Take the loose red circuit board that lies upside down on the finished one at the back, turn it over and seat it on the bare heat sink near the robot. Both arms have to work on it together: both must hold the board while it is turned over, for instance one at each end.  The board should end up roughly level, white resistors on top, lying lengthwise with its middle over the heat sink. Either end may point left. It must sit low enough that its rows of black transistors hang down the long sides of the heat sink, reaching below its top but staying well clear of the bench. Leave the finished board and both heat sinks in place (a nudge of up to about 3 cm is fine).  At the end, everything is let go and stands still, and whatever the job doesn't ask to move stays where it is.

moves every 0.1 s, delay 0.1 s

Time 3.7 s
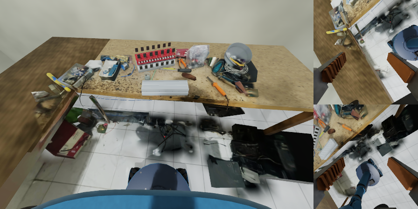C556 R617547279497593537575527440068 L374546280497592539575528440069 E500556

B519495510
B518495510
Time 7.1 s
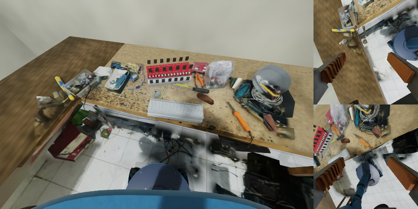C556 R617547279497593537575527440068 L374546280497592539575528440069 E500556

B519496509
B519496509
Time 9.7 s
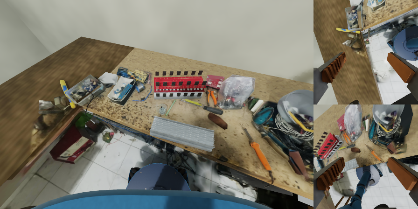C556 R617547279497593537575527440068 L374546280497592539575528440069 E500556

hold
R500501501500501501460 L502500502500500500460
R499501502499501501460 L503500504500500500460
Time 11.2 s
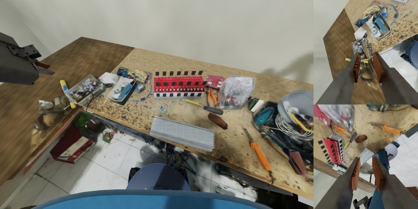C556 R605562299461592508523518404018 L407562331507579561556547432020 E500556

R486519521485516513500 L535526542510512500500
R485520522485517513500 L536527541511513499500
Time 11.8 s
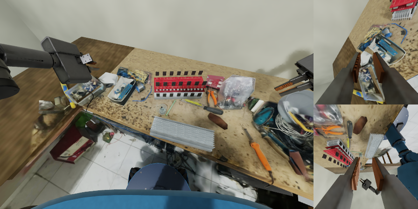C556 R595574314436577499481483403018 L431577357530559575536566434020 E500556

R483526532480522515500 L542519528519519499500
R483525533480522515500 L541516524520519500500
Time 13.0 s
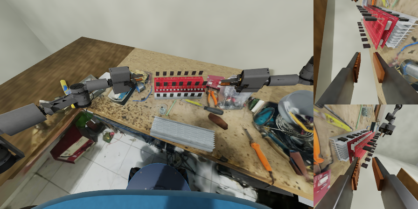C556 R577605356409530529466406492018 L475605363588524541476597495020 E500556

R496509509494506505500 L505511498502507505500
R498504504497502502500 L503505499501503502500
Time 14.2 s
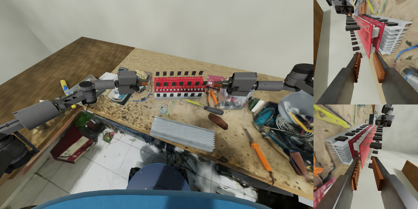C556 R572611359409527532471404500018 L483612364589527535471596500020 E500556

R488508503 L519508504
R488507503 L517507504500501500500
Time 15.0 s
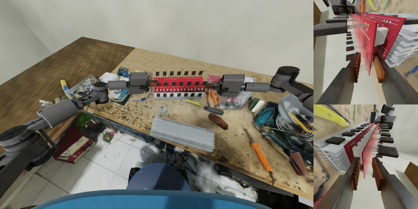C556 R564615362409527532471404500018 L494616368590528534471596500020 E500556

R495501501 L505501501
R498501500 L503500500
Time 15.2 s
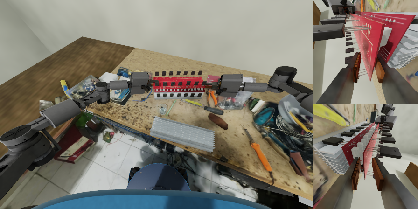C556 R563616362410527533471404500018 L495616368590528534471596500020 E500556

hold
hold
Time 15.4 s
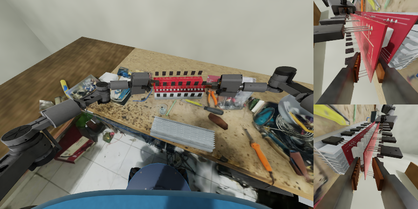C556 R563616362410527533471404500018 L495616368590528534471596500020 E500556

hold
hold
R498500500 L500500500500500500480
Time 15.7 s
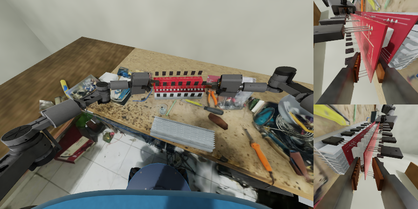C556 R563616362410527533471404500018 L495616368590528534471596500020 E500556

R497500500 L500500500500501500480
R496500500 L500501500500501501491
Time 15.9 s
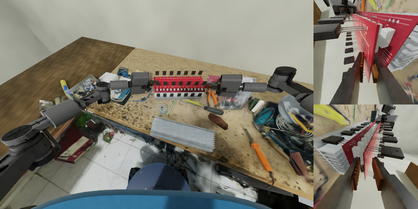C556 R563616362410527533471404500018 L495616368590527534471596500010 E500556

R494500500 L500501500500500501491
R495500500 L500500500501500500491
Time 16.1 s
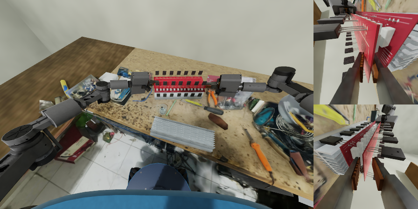C556 R562616363410528533471404500018 L496616368590528534471596499010 E500556

R497500500
hold
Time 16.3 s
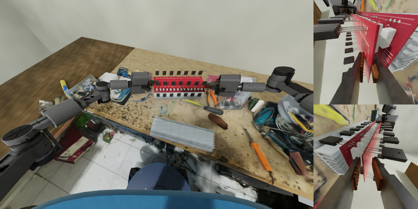C556 R561616363410528534470404500018 L495616368590527534471596500010 E500556

hold
hold
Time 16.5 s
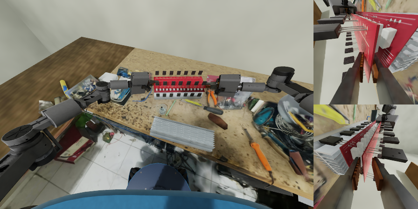C556 R561616363410528534470404500018 L495616368590527534471596500010 E500556

hold
R499500500499499500483
R499500500499499500483
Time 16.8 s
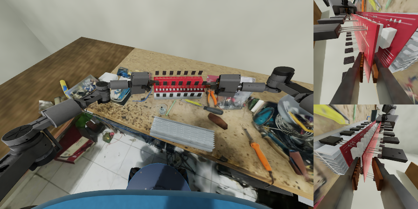C556 R561617363410528533470405500006 L495616368590527534471596500010 E500556

R499499500500499500495
R499499500500500500495
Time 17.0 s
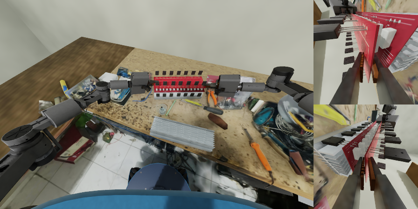C556 R561617363410528533470405501006 L495616368590527534471596500010 E500556

R498500500500500500495
hold
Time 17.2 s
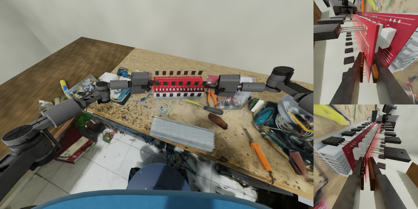C556 R561617363410528533470405501006 L495616368590527534471596500010 E500556

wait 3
R499498500 L499499500
R499497500 L500498500
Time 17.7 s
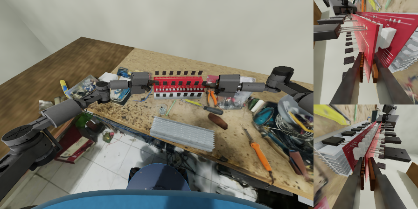C556 R561617363410529533470405501006 L495616368590527534471596500010 E500556

R499492499 L500492499
R500487498 L499487499
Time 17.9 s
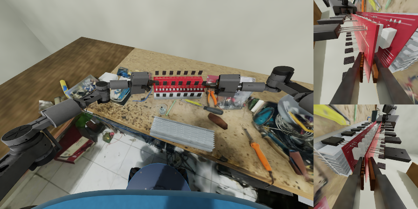C556 R561616362410529533470405501006 L495615368590527534471596500010 E500556

R500477493497500500495 L499480494497500500491
R499471488494500500495 L499474489493500500491
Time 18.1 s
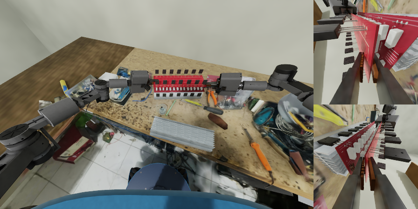C556 R561612361410530532470405503006 L495611367590528533471596497010 E500556

R500470483486500500495 L498476484485501499491
R500473478479500501495 L499480481479502498491
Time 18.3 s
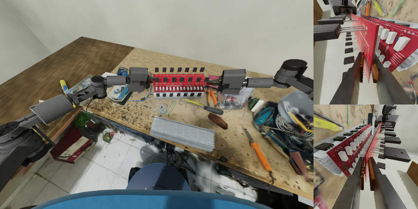C556 R561606358410532529470405513006 L495606363590531530472595487010 E500556

R499476475475500502496 L499484478474504497491
R499479473472501503496 L499486476471505495491
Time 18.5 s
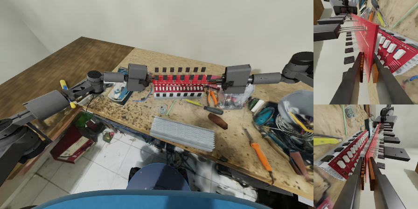C556 R561601352409535523473409532005 L494603359592534522474591469010 E500556

R499482473472502505496 L500489476471505494491
R499485474472503506496 L500491476470505494492
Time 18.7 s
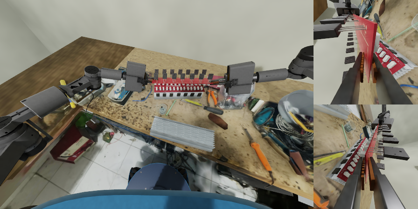C556 R560597346408536516477418552005 L494601354594533511476584451009 E500556

R499488475472504507496 L501493476470504493492
R499489475472506508497 L502493476470503493493
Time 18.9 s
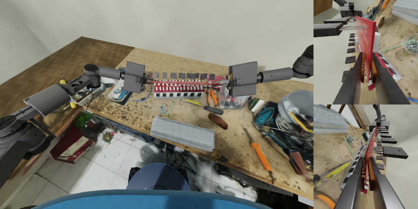C556 R560594341407534511483430569005 L494599350595530502478572434007 E500556

R499491476471507508497 L501495477469501493494
R500493477471508508497 L501496477470500493495
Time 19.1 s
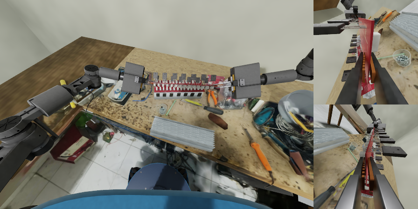C556 R559592336405531509491446584004 L494599345597525495481556419005 E500556

R500495478472509508498 L501497478470500494500
R500496478472510508498 L501497479470499495500
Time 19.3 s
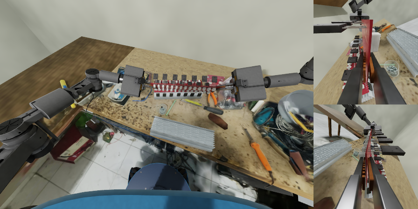C556 R559591331404527509499465594003 L494599341598519491484537409004 E500556

R500498479472510508498 L500497479470498496497
R501499479472511508499 L500498479470498497500
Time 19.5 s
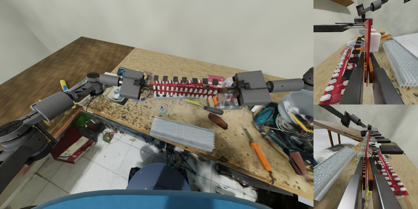C556 R559591326403523511508486599003 L494598337598514489486516402002 E500556

R500500479472511507499 L500499479470498498500
R501502478471511506499 L500499481470497498500
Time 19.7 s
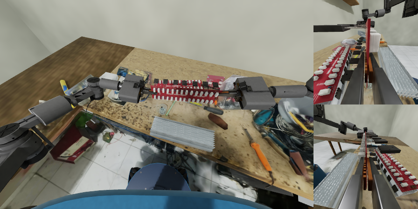C556 R559591321403520516519512598002 L494599330599509487488489401003 E500556

R501504478471511506499 L500500482469497500500
R501505478470510507499 L500501482469497501498
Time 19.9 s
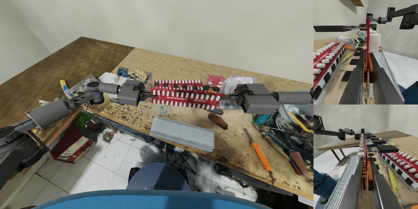C556 R559592318404519519524528593003 L494599327599507487489472405004 E500556

R501506478470510506499 L500502482470498502497
R501507477470510506498 L500504482470498503497
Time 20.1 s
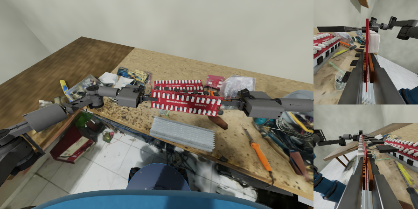C556 R559593313404519521528549582003 L494600323599505487491451413005 E500556

R500509476470509506498 L501505482470498504496
R501511476470508506498 L501506481470498505496
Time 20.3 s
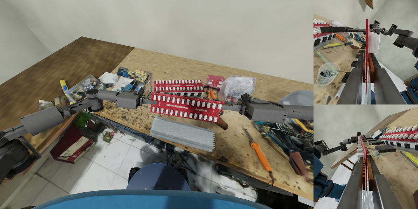C556 R559595308405520524531567567003 L494601319599506487494433426005 E500556

R501514475470507507498 L500508482470499506496
R500516475469507507498 L500509482470499506496
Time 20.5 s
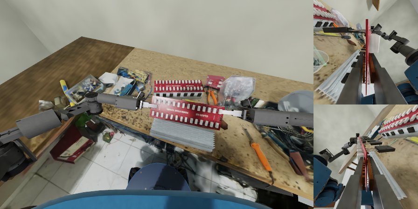C556 R559599302405520525530585544004 L494603313599507486499415448006 E500556

R500518476470506507498 L501512482471500507495
R500520477472505507498 L501515483473500507495
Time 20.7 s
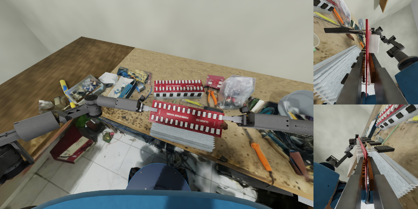C556 R560602298405521525527592528004 L495605310598509484502407462006 E500556

R499517483481503505498 L500513488482500505495
R499514489490501503498 L500511493490500503495
